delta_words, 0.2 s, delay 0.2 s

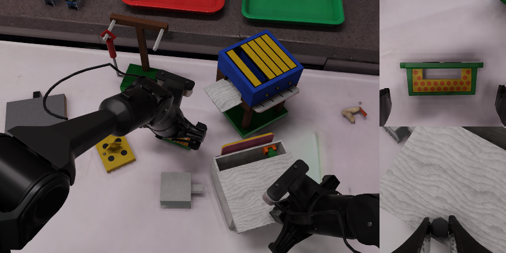R 155 637 210, -36 87 34, 69 1 72, 17. L -35 694 405, 14 94 31, 92 0 -40, 99. Camera 752, 0 86 51, 100 0 0

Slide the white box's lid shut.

R left 7 up 6 away 23 tipaway 1 tipleft 1 close 17 L tipaway 0 open 1
